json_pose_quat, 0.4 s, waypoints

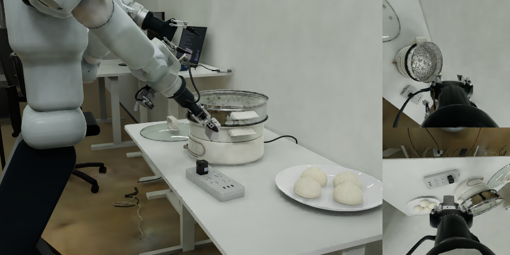R 409 -248 195, 69 22 -69, -3 96 28, 48. L 466 33 405, 80 -41 -44, 40 -19 90, 66. Camera -47 -1260 501, 35 90 -27, 93 -36 0
{"right": {"position": [0.409, -0.248, 0.195], "rotation": [0.367, 0.040, 0.919, 0.135], "gripper": 0.048}, "left": {"position": [0.466, 0.033, 0.405], "rotation": [0.452, 0.721, 0.447, 0.275], "gripper": 0.066}}

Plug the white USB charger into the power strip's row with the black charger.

{"right": {"position": [0.400, -0.272, 0.133], "rotation": [0.376, -0.050, 0.924, 0.044], "gripper": 0.003}, "left": {"position": [0.465, 0.034, 0.404], "rotation": [0.450, 0.722, 0.449, 0.274]}}
